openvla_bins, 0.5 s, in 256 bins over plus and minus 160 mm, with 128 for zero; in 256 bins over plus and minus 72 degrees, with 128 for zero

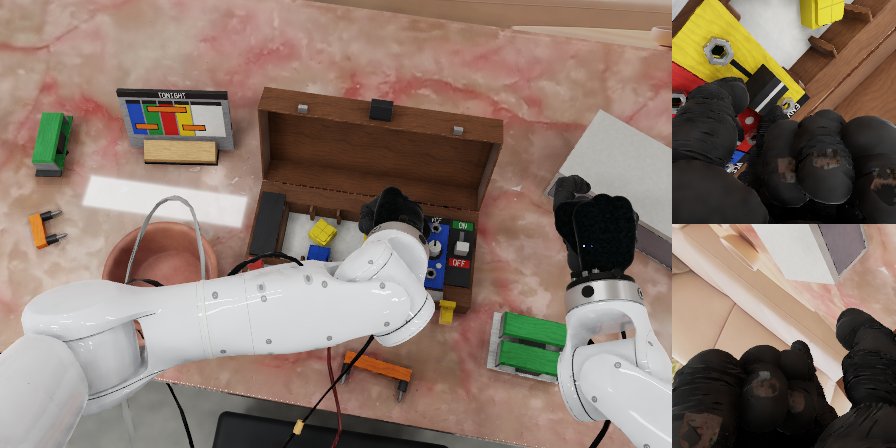R 318 -20 841, 5 -18 98, -8 98 19, 35, tips 8 -122 200, 5 -171 199, 8 -122 129, 21 -120 123, 31 -118 111. L 72 23 955, -5 41 91, 17 -90 41, 24, tips -6 123 188, -8 164 190, -1 122 126, 9 123 120, 18 125 101. Camera 957, 0 -38 -93

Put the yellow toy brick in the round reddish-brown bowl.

128 128 128 128 128 128 101 128 128 128 128 128 128 128 128 128 128 128 128 128 128 128 122 115 102 128 135 144 73 128 128 128 128 128 128 128 128 128 128 128 128 128 128 128
